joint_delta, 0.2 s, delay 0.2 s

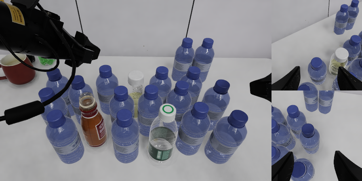R joints 14 56 -39 -2 32 1, 272 -249 226, 70 16 -70, 20 -98 -2, 54. L joints -35 79 -58 5 20 -3, 349 90 249, 68 -42 -60, -55 -84 -3, 54. Camera 34 -16 440, 72 0 -70, 1 -100 1

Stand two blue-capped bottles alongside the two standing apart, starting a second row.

R513581467493458501499 L460606417488474504499
